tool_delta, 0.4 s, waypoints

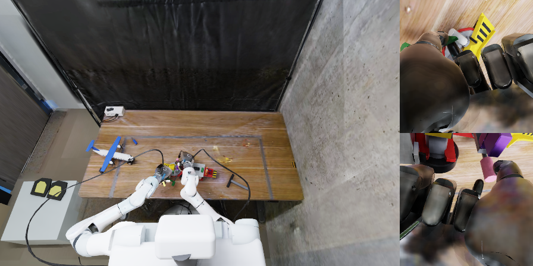R -124 1290 637, -46 86 22, -43 0 -90, 26, tips -27 -143 238, -26 -179 240, -7 -144 142, 13 -146 138, 32 -150 128. L -185 1301 505, -9 100 2, 18 0 98, 3, tips -27 162 226, -30 173 227, -12 152 144, 5 158 133, 24 162 123. Camera 1373, 2 83 55, 100 -2 0

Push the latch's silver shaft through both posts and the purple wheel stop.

R500500504500500500499i500500500r500500500l500500500 L500500499500499499497t500499500m500500500
